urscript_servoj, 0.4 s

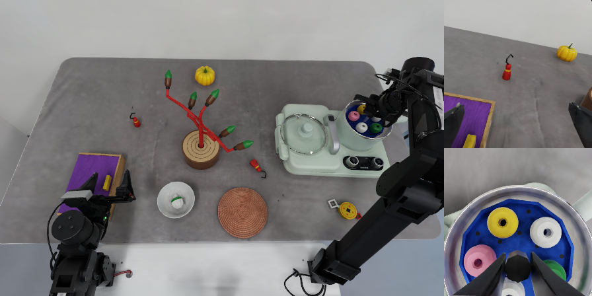R joints -25 114 109 -58 -3 1, 445 -503 167, 37 -17 -91, -42 -91 0, 22. L joints -1 2 0 -8 4 -13, 243 288 132, 98 -5 -19, -1 -97 22, 91. Camera 0 6 770, 46 -4 -89, -1 -100 4
servoj([-0.4437, 1.9890, 1.9048, -1.0139, -0.0598, 0.0169]) # right
rq_move(195) # right
servoj([-0.0237, 0.0302, -0.0008, -0.1386, 0.0657, -0.2265]) # left
rq_move(1) # left

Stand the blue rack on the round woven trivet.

servoj([-0.4245, 1.9973, 2.2031, -1.3010, -0.0574, 0.0109]) # right
rq_move(255) # right
